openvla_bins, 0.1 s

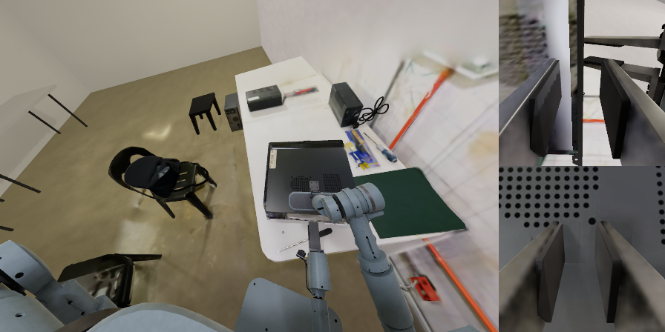R 226 115 627, 22 10 97, 98 -1 -22, 21. L 216 209 577, 14 -80 58, -18 -60 -78, 27. Base. Head 23 54. Camera 794, -18 -60 -78

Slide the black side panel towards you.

128 127 128 130 128 128 61 128 128 128 128 128 128 82 128 128 128 128 128
